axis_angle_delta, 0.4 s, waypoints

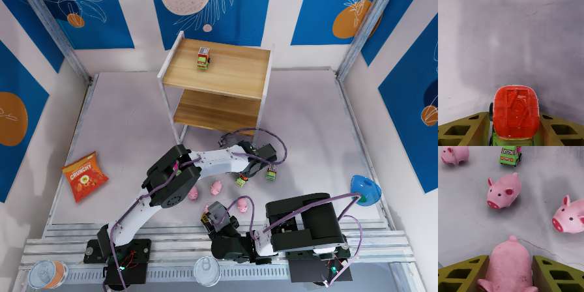R 111 22 18, 75 54 -39, 59 -81 2, 31. L 320 -41 21, 61 33 -72, 47 -88 -1, 31. Camera -110 -11 850, 50 0 -87, -2 -100 -1

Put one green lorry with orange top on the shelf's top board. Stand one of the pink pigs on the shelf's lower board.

right position: -0.2 -1.2 6.7; rotation: -0.03 -0.06 -1.00 5.1; gripper: 2.6
left position: -4.6 -1.0 7.0; rotation: 0.32 0.07 -0.95 3.0; gripper: 2.5
